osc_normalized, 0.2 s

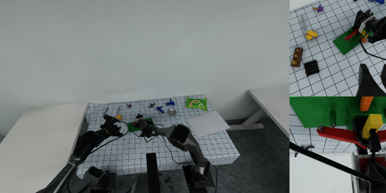R 373 39 125, 72 20 -67, -20 98 8, 2. L 234 183 308, 59 -30 -75, -45 -89 0, 22. Camera -113 7 984, 66 -1 -75, -5 -100 -3

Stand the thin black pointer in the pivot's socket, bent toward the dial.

[-0.004, 0.000, -0.013, 0.005, 0.007, 0.004, 1.00, 0.000, 0.000, 0.000, 0.000, 0.000, 0.000, 0.56]
